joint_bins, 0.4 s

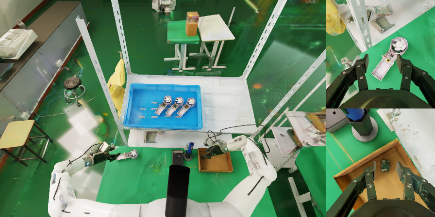R joints 103 -40 -81 51 -74 -65 29, 484 -290 75, 24 35 -91, 83 -56 0, 44. L joints -74 21 43 -45 54 68 -5, 482 379 140, 57 -48 -67, -64 -77 1, 59. Camera -78 49 1335, 63 -1 -78, -1 -100 1

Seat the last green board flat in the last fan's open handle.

131 116 122 119 121 126 134 121 140 141 125 149 122 122 150 159
